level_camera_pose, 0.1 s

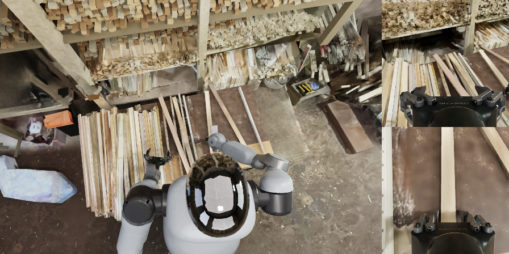R 118 1567 467, -2 94 35, 100 0 6, 45. L -194 1312 330, 7 57 82, 100 2 -10, 102. Camera 1579, -1 94 33, 100 1 0
R529892367498594535600500506045 L452828332507557582600502490102

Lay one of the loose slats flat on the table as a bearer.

R529891366497594535600501505000
